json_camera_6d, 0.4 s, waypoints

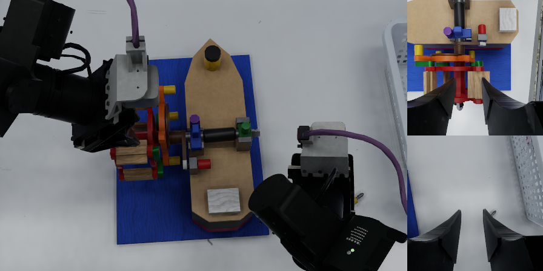R 186 60 789, 24 -59 77, 96 1 -29, 30. L -94 -10 708, 76 20 62, 6 93 -37, 33. Camera 860, 1 -37 -93
{"right": {"position": [0.186, 0.060, 0.789], "rotation": [-0.171, -0.804, -0.569, 0.956, 0.005, -0.294], "gripper": 0.030}, "left": {"position": [-0.094, -0.010, 0.708], "rotation": [0.651, -0.317, -0.690, 0.060, 0.927, -0.369], "gripper": 0.033}}

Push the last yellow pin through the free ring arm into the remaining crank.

{"right": {"position": [0.216, 0.081, 0.805], "rotation": [0.154, -0.837, -0.524, 0.878, 0.360, -0.316], "gripper": 0.030}, "left": {"position": [-0.094, -0.007, 0.719], "rotation": [0.651, -0.322, -0.688, 0.069, 0.927, -0.369], "gripper": 0.033}}
